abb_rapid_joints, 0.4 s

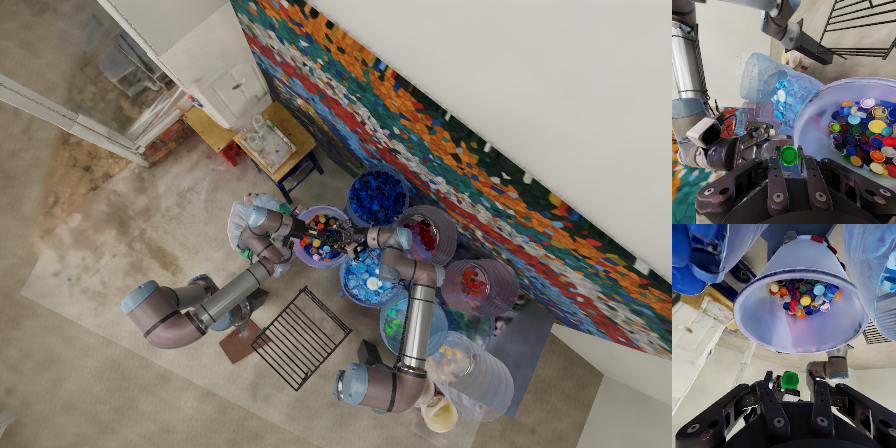R joints 103 -66 76 -83 -31 -121, 522 104 346, -33 81 -48, -86 -47 -19, 56. L joints 67 -88 112 -152 -133 -48, 511 121 352, 16 -80 -58, -11 57 -82, 28. Camera 476 56 1569, 8 4 -100, 43 -90 0
T_ROB_R: MoveAbsJ [102.8,-66.2,75.6,-83.4,-30.8,-120.8], vmax, fine, tool0;
T_ROB_R: g_MoveTo 55.7;
T_ROB_L: MoveAbsJ [67.1,-87.7,111.8,-151.7,-132.6,-48.5], vmax, fine, tool0;
T_ROB_L: g_MoveTo 28.3;

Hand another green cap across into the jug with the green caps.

T_ROB_R: MoveAbsJ [103.0,-66.1,75.8,-84.1,-30.8,-120.3], vmax, fine, tool0;
T_ROB_R: g_MoveTo 15.2;
T_ROB_L: g_MoveTo 0.1;
